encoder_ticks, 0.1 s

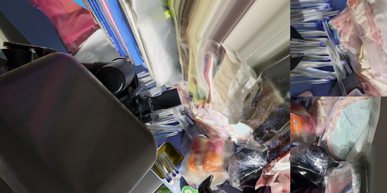R joints 85 -60 -16 -133 -41 -9 -20, 223 -307 160, 80 21 -57, 25 -97 0, 106. L joints 0 19 -44 -117 78 71 69, 226 -8 67, 28 -19 -94, -52 -85 2, 19. Camera 138 -60 929, 12 12 -98, 71 -71 0
3010,1368,1869,530,1585,1943,1818,106,2043,2264,1548,720,2939,2861,2829,19

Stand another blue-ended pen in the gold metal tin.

3010,1368,1869,530,1585,1943,1818,106,2037,2246,1555,750,2964,2866,2869,18
